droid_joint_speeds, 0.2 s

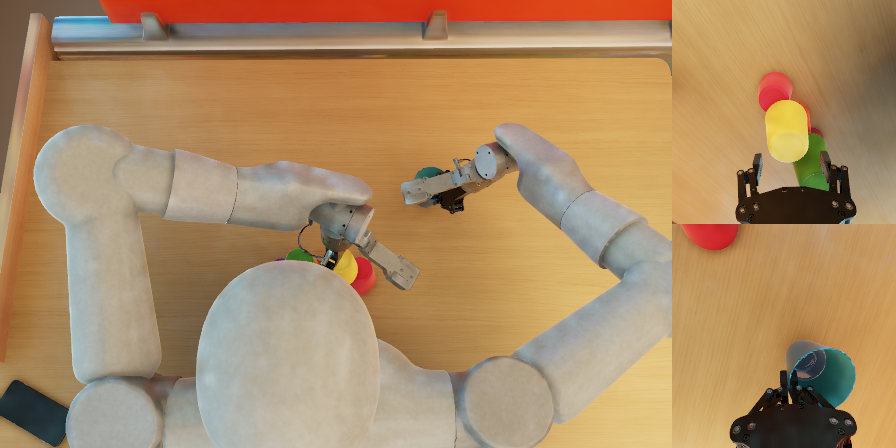R joints 86 57 -115 -87 18 2 52, 421 -250 103, 4 29 -96, 94 31 13, 3. L joints -106 5 114 -105 -50 53 -44, 278 -35 196, -1 1 -100, -87 50 1, 70. Camera 15 -26 1257, 29 -1 -96, -1 -100 0

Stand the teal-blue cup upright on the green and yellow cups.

[0.25, 0.09, 0.27, -0.30, -0.21, -0.30, 0.62, 1.00, -0.34, 0.36, 0.01, -0.26, 0.02, -0.14, -0.25, 0.00]
